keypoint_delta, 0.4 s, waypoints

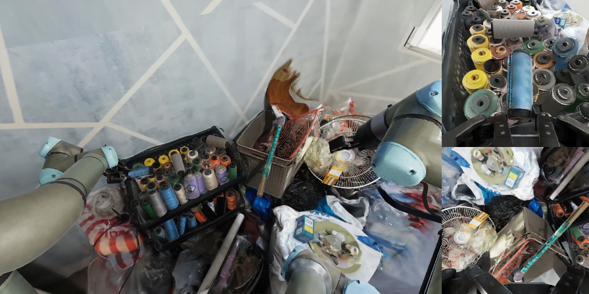R 369 503 458, -6 89 45, -100 -1 -10, 88. L -431 758 565, 60 78 17, 26 0 -96, 34. Camera 905, -2 72 69, 100 3 0

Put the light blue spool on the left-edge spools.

L501514500505499483495499518
